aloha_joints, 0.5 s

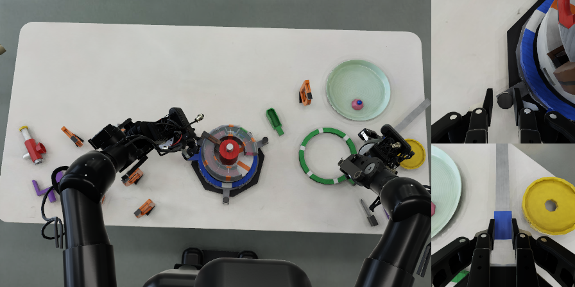R joints 79 -21 -55 64 7 -22 -24, 451 -430 41, 43 -45 -78, -73 -69 0, 24. L joints -81 9 46 -53 73 -5 -19, 443 110 44, 26 -43 -87, -86 -51 -1, 27. Camera 140 29 1358, 21 1 -98, 5 -100 0
[-1.405, 0.164, 0.795, -0.925, 1.271, -0.094, -0.334, 0.30, 1.383, -0.370, -0.963, 1.111, 0.118, -0.390, -0.413, 0.27]

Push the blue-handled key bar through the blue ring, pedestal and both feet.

[-1.454, 0.211, 0.800, -1.013, 1.273, -0.093, -0.318, 0.31, 1.383, -0.370, -0.963, 1.111, 0.118, -0.390, -0.413, 0.00]
